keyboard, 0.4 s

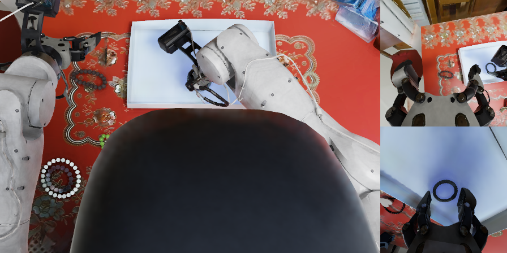R 23 1025 446, -20 95 23, 74 0 67, 68. L -247 843 469, 11 56 82, 99 1 -14, 120. Camera 1041, 0 95 30, 100 0 0

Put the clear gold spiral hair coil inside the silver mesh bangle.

R> d6 r39 e1 x5
